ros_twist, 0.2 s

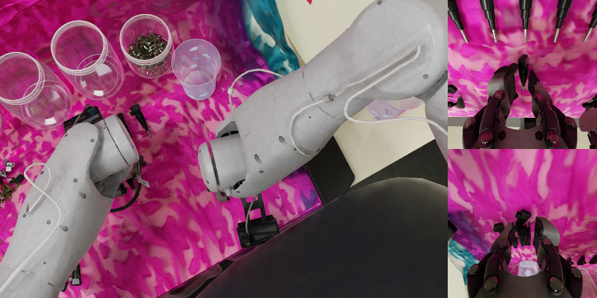R 307 -60 30, 0 1 -100, 25 97 0, 30. L 417 106 24, 1 1 -100, 0 -100 -1, 15. Camera 195 22 1050, 17 -10 -98, -49 -87 0

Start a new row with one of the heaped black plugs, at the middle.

right_twist: {linear: {x: 0.044, y: -0.011, z: 0.000}, angular: {x: 0.00, y: 0.00, z: 0.00}}
right_gripper: {position: 0.030}
left_twist: {linear: {x: 0.001, y: 0.002, z: 0.002}, angular: {x: 0.00, y: 0.00, z: 0.00}}
left_gripper: {position: 0.028}
